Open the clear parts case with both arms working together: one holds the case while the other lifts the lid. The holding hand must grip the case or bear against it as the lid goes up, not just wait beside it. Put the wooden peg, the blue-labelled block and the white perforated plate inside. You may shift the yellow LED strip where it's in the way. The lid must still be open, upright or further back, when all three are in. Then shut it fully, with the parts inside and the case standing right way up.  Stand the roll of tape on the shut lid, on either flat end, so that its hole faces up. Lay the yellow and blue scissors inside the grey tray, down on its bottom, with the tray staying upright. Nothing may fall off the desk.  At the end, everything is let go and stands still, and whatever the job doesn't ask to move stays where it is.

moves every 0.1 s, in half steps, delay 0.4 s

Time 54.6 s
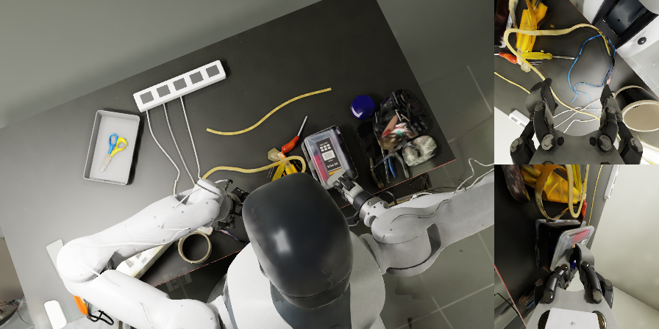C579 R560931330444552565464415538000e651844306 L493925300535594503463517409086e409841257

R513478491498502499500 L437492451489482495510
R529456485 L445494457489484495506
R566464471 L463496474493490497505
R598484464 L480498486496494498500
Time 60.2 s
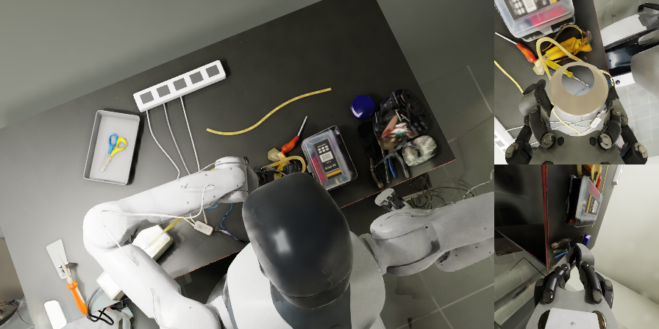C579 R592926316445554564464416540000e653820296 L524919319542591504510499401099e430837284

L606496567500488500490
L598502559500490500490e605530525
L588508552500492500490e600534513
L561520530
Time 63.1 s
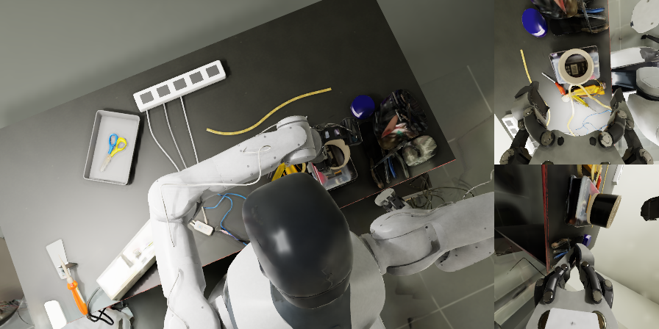C579 R592926316445554564464416540000e653820296 L555901341542590510523500403116e460842298

hold
hold
hold
hold
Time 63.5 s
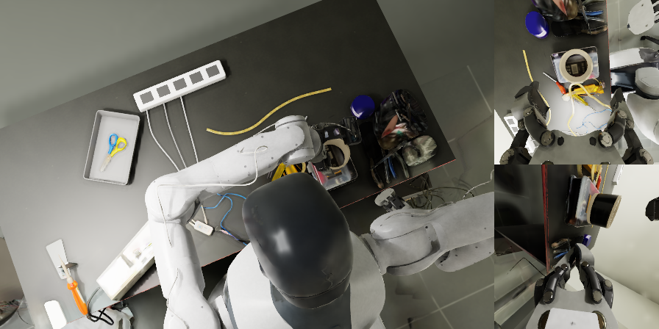C579 R592926316445554564464416540000e653820296 L555901340542590510523500403116e459842298

hold
hold
hold
hold
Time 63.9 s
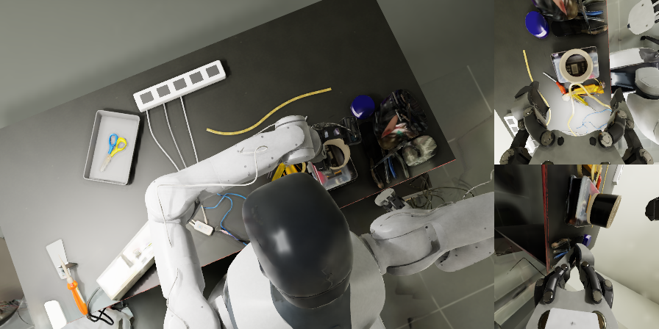C579 R592926316445554564464416540000e653820296 L555902340542590510523500403116e459842298

hold
hold
hold
hold
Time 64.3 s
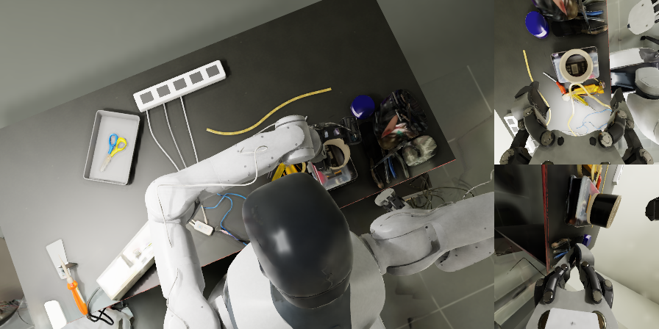C579 R592926316445554564464416540000e653820296 L555901340542590510523500403116e459842298

done
